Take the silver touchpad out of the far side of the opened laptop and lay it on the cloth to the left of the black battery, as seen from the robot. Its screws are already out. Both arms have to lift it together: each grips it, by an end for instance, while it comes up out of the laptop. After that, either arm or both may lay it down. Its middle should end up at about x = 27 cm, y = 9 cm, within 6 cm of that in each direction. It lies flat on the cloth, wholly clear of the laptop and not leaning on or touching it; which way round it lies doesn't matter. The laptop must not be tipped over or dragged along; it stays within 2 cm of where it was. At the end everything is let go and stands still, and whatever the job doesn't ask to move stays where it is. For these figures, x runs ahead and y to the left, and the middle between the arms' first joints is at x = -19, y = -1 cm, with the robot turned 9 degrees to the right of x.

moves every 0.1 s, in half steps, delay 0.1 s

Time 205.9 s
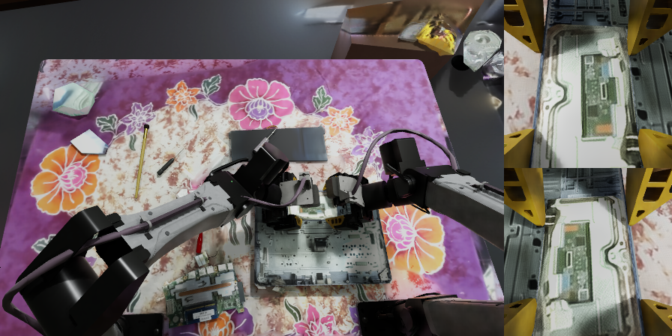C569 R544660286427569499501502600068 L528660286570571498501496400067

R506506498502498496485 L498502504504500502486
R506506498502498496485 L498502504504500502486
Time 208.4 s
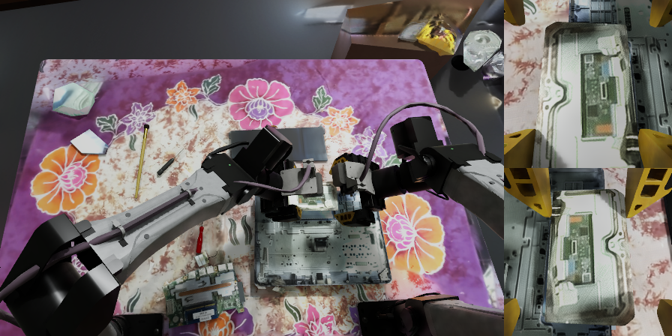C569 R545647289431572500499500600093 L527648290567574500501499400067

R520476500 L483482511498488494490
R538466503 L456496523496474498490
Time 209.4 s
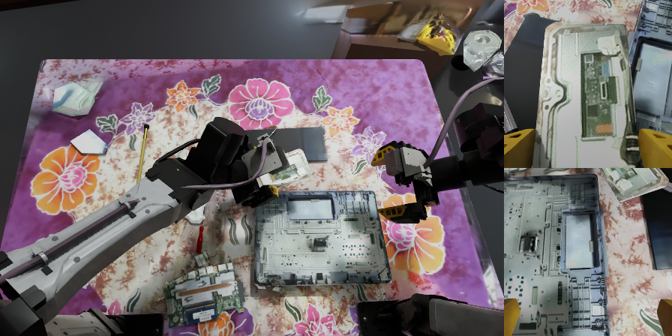C569 R563631289428570502503500600093 L507641301565570528538501408067

R526502500498494498500 L426532527492454505490
R522506502498494498500 L434534519490462505490
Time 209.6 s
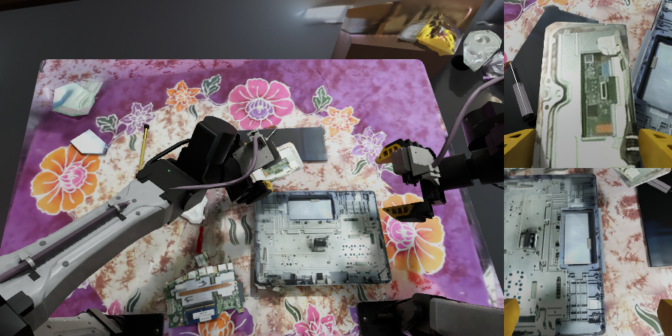C569 R565629289428569502502500600093 L503642303563571533546500411067

R512512503498494496500 L428532525492458505490
R506516500496496496500 L424532528492454505490
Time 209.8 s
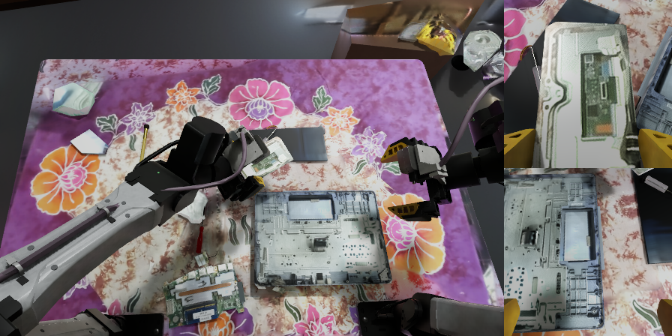C569 R566629290428569502501499600093 L499641305560571538554500416067

R504516500496498496500 L434534519492462505490
R504516500494498498500 L430534525492458505490
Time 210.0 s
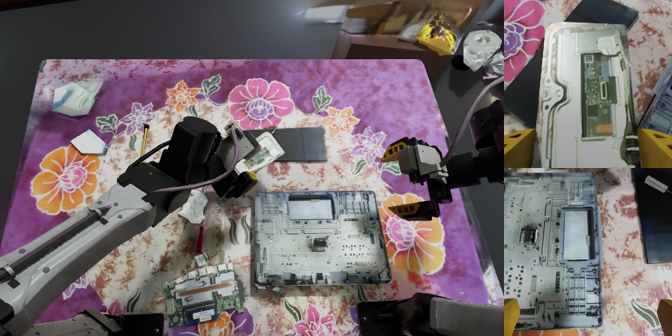C569 R566629290428570502501498600093 L493642308555571543562500422067

R504516500494498498500 L422536526492454505490
R504514500 L432534519492460505490
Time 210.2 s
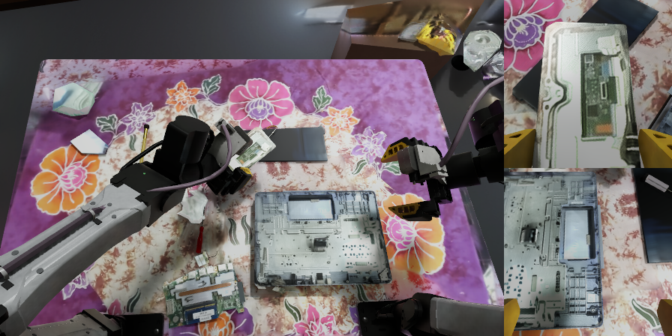C569 R566630290428570501501500600093 L489642310551571548568499427067

R502508500 L428538523492456505490
L422540524494452504490
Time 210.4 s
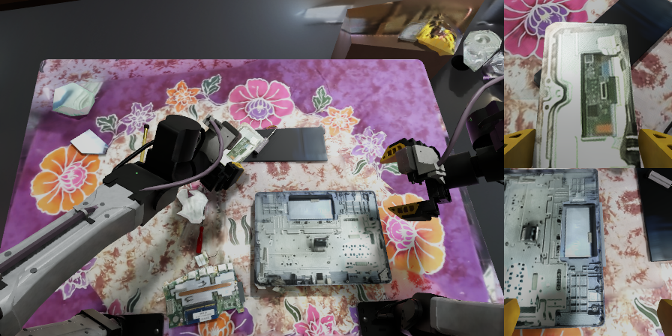C569 R567631289429570500501501600093 L485643312548572551573499432067

L433540517492460505490
L429552517492456505490
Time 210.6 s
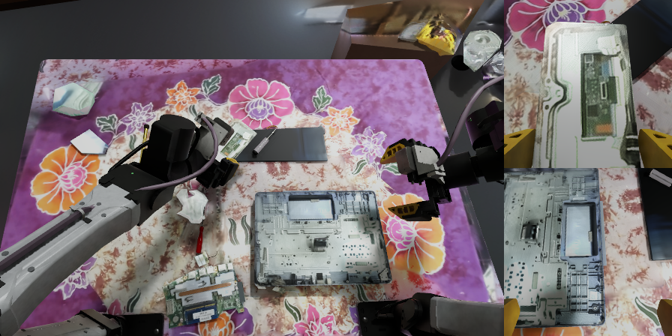C569 R567631289429570500500501600093 L481643314543571555579499439067

L426560521492452505490
L437560511492460505490
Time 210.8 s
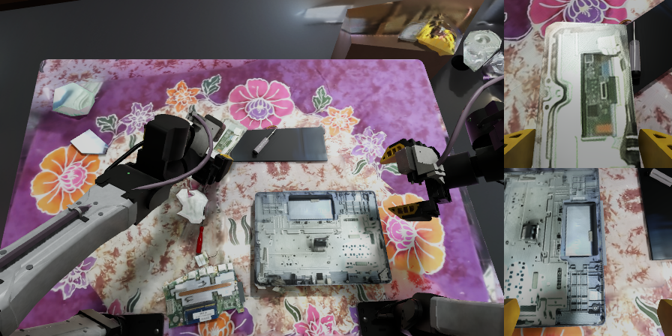C569 R567631289429570500500501600093 L476644317537571560586499448067

L443578508490456505490
L454592503488456505490
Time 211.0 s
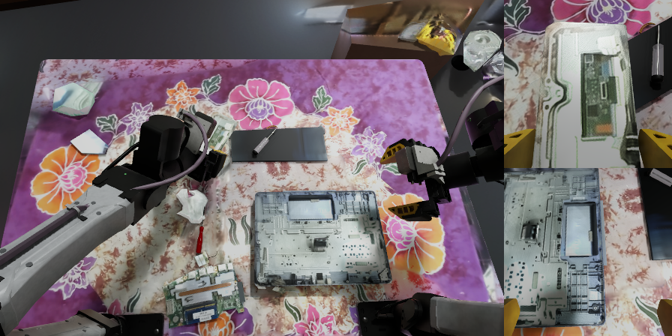C569 R567631289429570500500501600093 L473645319532570564590499456067

L460596497485460507490
L465600487481460509490
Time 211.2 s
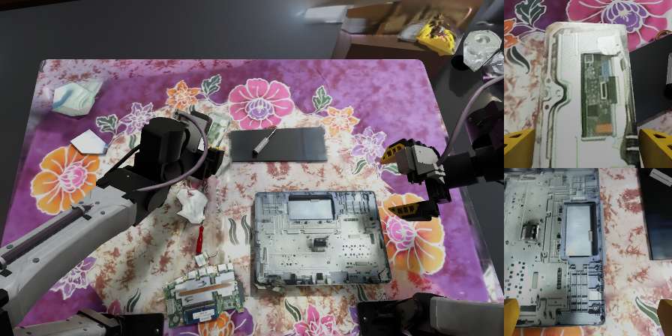C569 R567631289429570499500501600093 L470648320527570566593498464067

L471592488485462507490
L477588486487464507490
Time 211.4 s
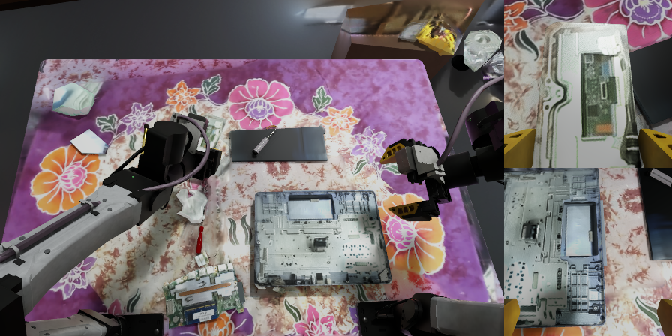C569 R567631289429570499500501600093 L468651321521570568596498472067

L479584482487470507490
L479580480487476509490
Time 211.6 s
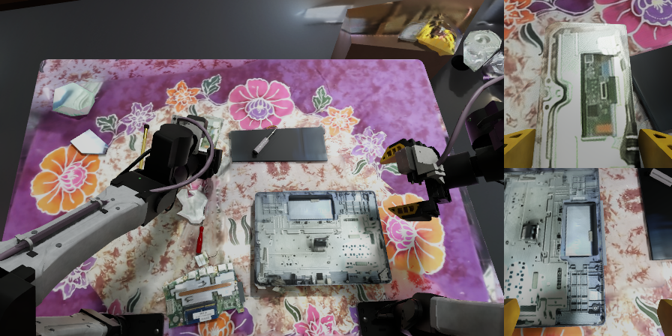C569 R567631289429570499500501600093 L468653321518571568597498477067

L481574481487482509490
L483572481487486509490
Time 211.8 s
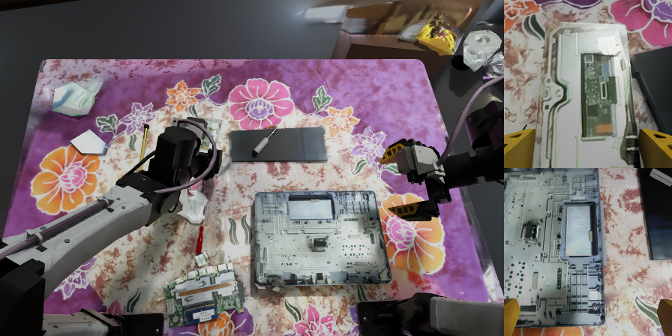C569 R567631289429570499500501600093 L468655322515571569598498481067

L486574479487488509490
L486574479489490509490
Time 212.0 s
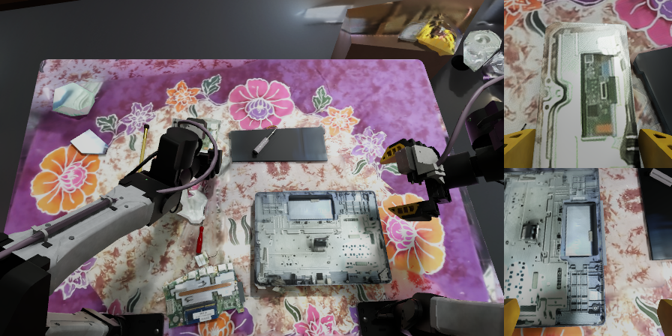C569 R567631289429570499500501600093 L468657322514571569599497483067

L486570477489492509490
L486566475487492509490
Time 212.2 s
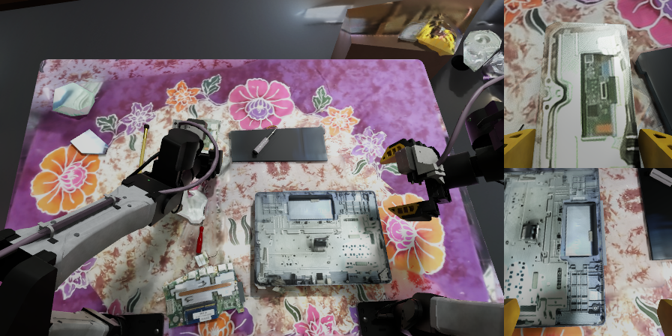C569 R567631289429570499500501600093 L468658322513571569599497484067

L486560475487492509490
L488556477487494509490
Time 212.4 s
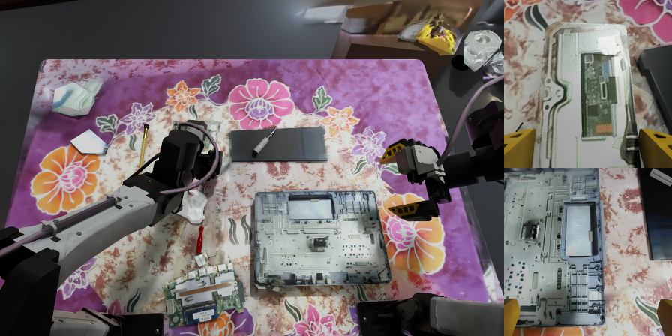C569 R567631289429570499500501600093 L467658322513571569599497484067

L488556477487494509490
L488556477489494509490
